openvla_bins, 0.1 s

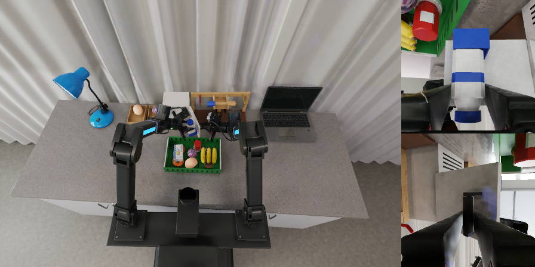R 12 -44 1134, -89 -11 45, -33 82 -47, 14. L -53 -42 1112, 75 3 66, -37 -81 46, 40. Camera 1094, 0 -50 -86

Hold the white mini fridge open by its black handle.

128 128 128 128 129 127 0 129 128 130 128 128 128 0
